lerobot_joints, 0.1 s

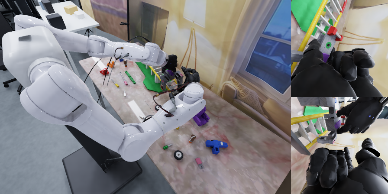R joints -66 -64 86 -77 9 17 38, 581 -176 292, 14 94 31, -77 -9 64, 48, tips -25 -123 182, -22 -182 187, -18 -134 104, -4 -136 98, 14 -135 95. L joints 28 -91 -20 -68 85 -4 -63, 576 -50 226, 4 26 -97, 98 -21 -1, 38, tips 4 130 197, 6 179 186, 1 131 108, 14 131 99, 30 132 94. Camera 39 -550 773, 39 54 -75, 81 -59 0
{"right_j1.pos": -65.9, "right_j2.pos": -63.9, "right_j3.pos": 85.9, "right_j4.pos": -77.4, "right_j5.pos": 9.2, "right_j6.pos": 16.9, "right_j7.pos": 38.1, "right_grip.pos": 50, "right_thumb_x.pos": -25.5, "right_thumb_y.pos": -123.5, "right_thumb_z.pos": 182.2, "right_index_x.pos": -21.9, "right_index_y.pos": -182.3, "right_index_z.pos": 187.2, "right_middle_x.pos": -17.8, "right_middle_y.pos": -134.1, "right_middle_z.pos": 104.2, "right_ring_x.pos": -4.1, "right_ring_y.pos": -136.1, "right_ring_z.pos": 97.9, "right_little_x.pos": 13.6, "right_little_y.pos": -134.6, "right_little_z.pos": 95.2, "left_j1.pos": 28.2, "left_j2.pos": -91.0, "left_j3.pos": -19.6, "left_j4.pos": -67.6, "left_j5.pos": 84.9, "left_j6.pos": -4.4, "left_j7.pos": -63.0, "left_grip.pos": 41, "left_thumb_x.pos": 3.5, "left_thumb_y.pos": 129.6, "left_thumb_z.pos": 197.0, "left_index_x.pos": 5.7, "left_index_y.pos": 178.9, "left_index_z.pos": 185.7, "left_middle_x.pos": 0.9, "left_middle_y.pos": 130.6, "left_middle_z.pos": 108.2, "left_ring_x.pos": 14.0, "left_ring_y.pos": 130.7, "left_ring_z.pos": 98.6, "left_little_x.pos": 30.2, "left_little_y.pos": 131.7, "left_little_z.pos": 94.0}

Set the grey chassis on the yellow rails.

{"right_j1.pos": -65.1, "right_j2.pos": -65.8, "right_j3.pos": 86.4, "right_j4.pos": -75.5, "right_j5.pos": 10.1, "right_j6.pos": 16.1, "right_j7.pos": 37.2, "right_grip.pos": 49, "right_thumb_x.pos": -25.5, "right_thumb_y.pos": -123.4, "right_thumb_z.pos": 182.2, "right_index_x.pos": -22.1, "right_index_y.pos": -182.5, "right_index_z.pos": 187.2, "right_middle_x.pos": -17.8, "right_middle_y.pos": -134.1, "right_middle_z.pos": 104.2, "right_ring_x.pos": -4.1, "right_ring_y.pos": -136.1, "right_ring_z.pos": 97.9, "right_little_x.pos": 13.6, "right_little_y.pos": -134.6, "right_little_z.pos": 95.3, "left_j1.pos": 27.0, "left_j2.pos": -95.3, "left_j3.pos": -19.3, "left_j4.pos": -60.9, "left_j5.pos": 85.7, "left_j6.pos": -3.1, "left_j7.pos": -60.7, "left_grip.pos": 27, "left_thumb_x.pos": 3.1, "left_thumb_y.pos": 129.9, "left_thumb_z.pos": 197.0, "left_index_x.pos": 5.4, "left_index_y.pos": 179.3, "left_index_z.pos": 185.8, "left_middle_x.pos": 0.9, "left_middle_y.pos": 130.6, "left_middle_z.pos": 108.2, "left_ring_x.pos": 14.0, "left_ring_y.pos": 130.7, "left_ring_z.pos": 98.6, "left_little_x.pos": 30.2, "left_little_y.pos": 131.7, "left_little_z.pos": 94.0}
